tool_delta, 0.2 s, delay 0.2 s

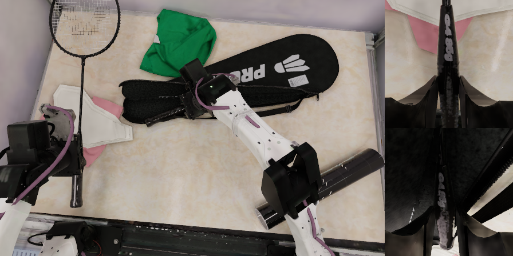R -14 749 264, -13 96 26, 37 29 -88, 24. L -308 670 84, 0 91 40, 100 0 0, 26. Camera 771, 0 97 25, 100 0 0

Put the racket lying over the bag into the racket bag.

R505487500499503507476 L500500500500500500474
